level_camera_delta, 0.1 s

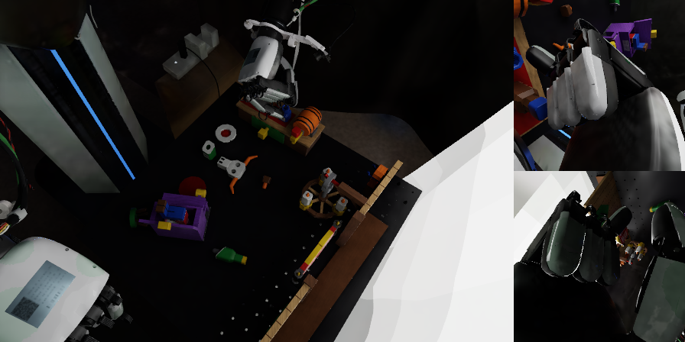R -199 449 65, 24 91 34, -82 0 58, 23, tips 38 96 69, 40 48 74, 24 75 5, 40 72 -8, 55 71 -20. L 58 585 467, 27 94 -19, -61 2 -79, 21, tips 18 -96 80, 18 -48 81, 14 -73 18, 31 -74 7, 48 -74 -3. Camera 665, 0 88 48, 100 0 0

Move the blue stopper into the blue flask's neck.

R500500500500500500505t500499500i500500500 L497468505503498503506i500500500m500500500
